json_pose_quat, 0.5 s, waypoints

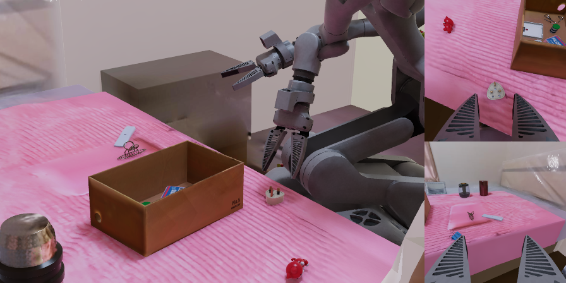R 341 -272 162, 93 -3 -37, -2 -100 3, 119. L 379 270 82, 36 31 -88, 66 -75 0, 74. Camera 1016 1764 833, -27 -88 -38, -96 29 0
{"right": {"position": [0.341, -0.272, 0.162], "rotation": [0.018, 0.827, 0.002, 0.562], "gripper": 0.119}, "left": {"position": [0.379, 0.270, 0.082], "rotation": [0.087, -0.908, -0.339, -0.231], "gripper": 0.074}}

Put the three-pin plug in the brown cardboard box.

{"left": {"position": [0.399, 0.287, 0.024], "rotation": [0.086, -0.909, -0.337, -0.231], "gripper": 0.075}}
